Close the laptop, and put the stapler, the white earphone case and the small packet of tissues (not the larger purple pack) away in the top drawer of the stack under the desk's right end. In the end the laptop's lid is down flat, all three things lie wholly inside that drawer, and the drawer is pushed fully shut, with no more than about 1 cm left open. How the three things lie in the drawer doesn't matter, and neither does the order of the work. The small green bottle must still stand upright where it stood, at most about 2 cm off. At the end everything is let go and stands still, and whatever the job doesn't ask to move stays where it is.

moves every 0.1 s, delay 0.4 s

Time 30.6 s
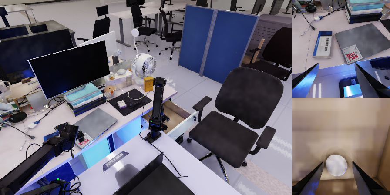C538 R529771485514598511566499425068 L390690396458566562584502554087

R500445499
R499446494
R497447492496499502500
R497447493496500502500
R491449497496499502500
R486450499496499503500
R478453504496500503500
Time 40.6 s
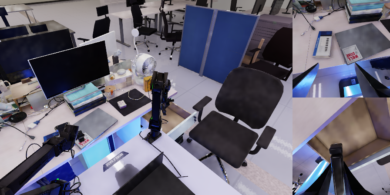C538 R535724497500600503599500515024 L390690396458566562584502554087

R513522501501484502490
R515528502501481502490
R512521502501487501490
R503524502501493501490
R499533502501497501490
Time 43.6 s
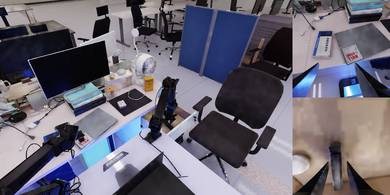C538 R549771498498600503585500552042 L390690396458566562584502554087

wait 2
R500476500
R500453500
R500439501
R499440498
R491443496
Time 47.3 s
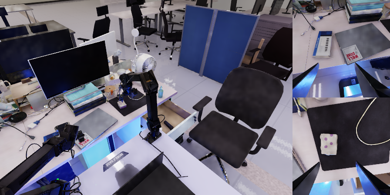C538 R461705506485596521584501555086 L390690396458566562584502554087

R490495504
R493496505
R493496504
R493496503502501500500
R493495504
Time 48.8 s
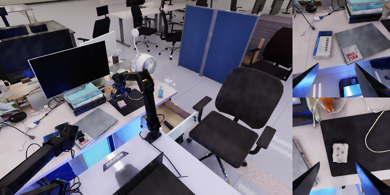C538 R449704507484596524584501554086 L390690396458566562584502554087

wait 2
R500514501501503501500
R500529501501506501500
R500526501501505500500
R498527504501503500500
R497532506
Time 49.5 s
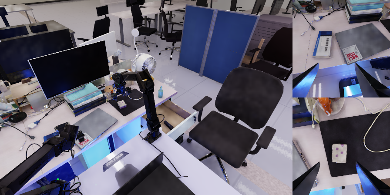C538 R449704508484595525585500553086 L390690396458566562584502554087

R499528504500501500500
R498519503
R498515503
R500512501
R501507500
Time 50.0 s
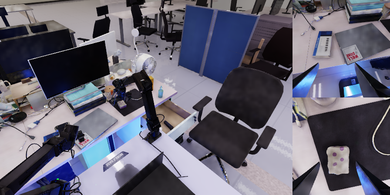C538 R449717509486595527587499549086 L390690396458566562584502554087

R500503501500501500460
R501503500499501500460
R501503500499500500466
R501502500500500500485
R501503499499500500489
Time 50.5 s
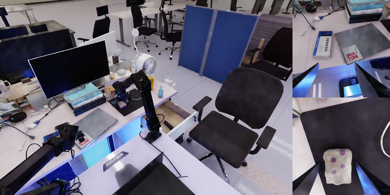C538 R449721509485595527588500548079 L390690396458566562584502554087

R501503499499500499490
R501502499499500499490
R501493499
R501484499
R511466498
R521450498
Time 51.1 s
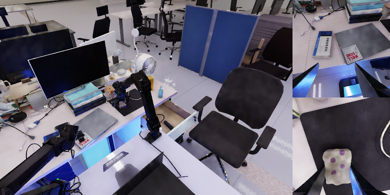C538 R448721510485595528588500548049 L390690396458566562584502554087

R516462499
R506485498
R500498497
R498498498
R498498498
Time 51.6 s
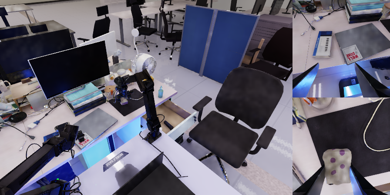C538 R454710510486595527589500546049 L390690396458566562584502554087

R498498498
R499498499
R499498500
R499498500
R499498500
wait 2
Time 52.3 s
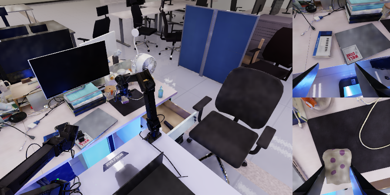C538 R455708509487596526589499546049 L390690396458566562584502554087

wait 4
R515500497500503501490
R530500494500507500490
R537501494500509500490
R538502495501509500490
R538502495501509500490
R537502496501509500490
R537502497500509499490
R537503498500509500490
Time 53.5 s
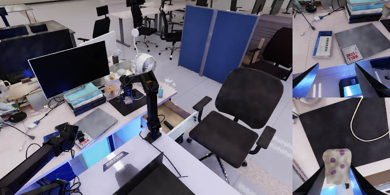C538 R465707506487595527591500540049 L390690396458566562584502554087

R538504497500509500490
R538504496500509500490
R537504498500508500490
R536504498500508500490
R536504498500508500490
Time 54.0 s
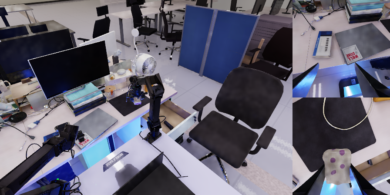C538 R483707504492595530597500525049 L390690396458566562584502554087

R537504497500508499490
R537504497500507499490
R537505498499507500490
R537506499499508500490
R535507499500508500490
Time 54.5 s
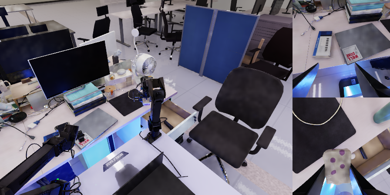C538 R501708502497595531600500510049 L390690396458566562584502554087

R534511501500508500490
R534515504500508500490
R531516506500507500490
R530518508500507501490
R530521510500508501490
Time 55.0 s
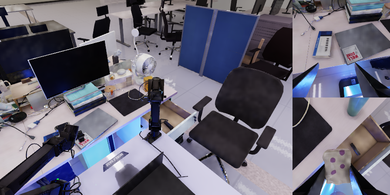C538 R519710501502595531600500495049 L390690396458566562584502554087

R529522511500508500490
R529521513501508500490
R530521514501508500490
R530521514501508500490
R529521514501508500490
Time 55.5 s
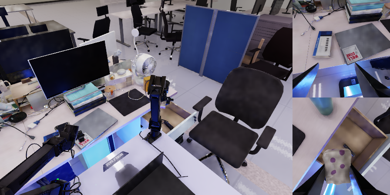C538 R534718504505595529598500481049 L390690396458566562584502554087

R530522513501509500490
R530522512501509500490
R530522511501510500490
R530523512500510500490
R530523511500510499490
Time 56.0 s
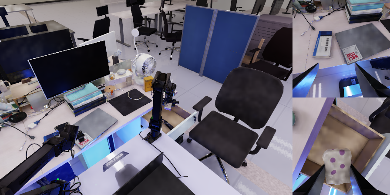C538 R548728510509595529595500468049 L390690396458566562584502554087

R518529506500507499490
R508536501500504499490
R502539499
R502539499
R502539500
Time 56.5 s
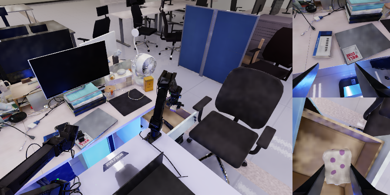C538 R561738516513595527589500455049 L390690396458566562584502554087

R501536499
R501524498
R501520499
R501520499
R501520497
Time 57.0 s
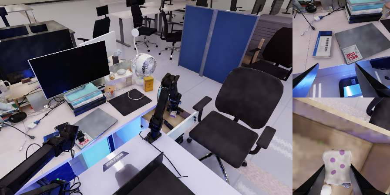C538 R562756516514595527589500454049 L390690396458566562584502554087

R501516498
R501514499
R501512498
R500511497
R500511497
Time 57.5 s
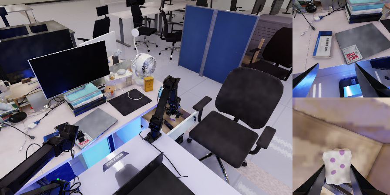C538 R562765516514595527589500454049 L390690396458566562584502554087

R500511497
R500510497
R500507498500502500526
R500505497499502500526
R500504497499501500516
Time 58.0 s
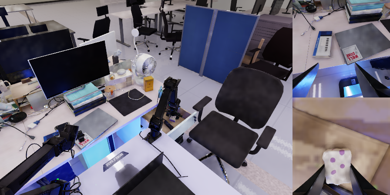C538 R562769516514595528589500454049 L390690396458566562584502554087

R500504496
R499504495
R499504495
R499503496
R500502497
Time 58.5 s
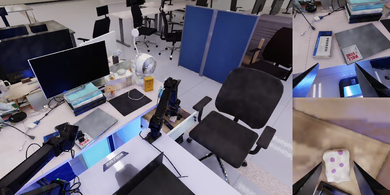C538 R562770517514595528588501453073 L390690396458566562584502554087

hold
hold
hold
hold
R499477498500501501500
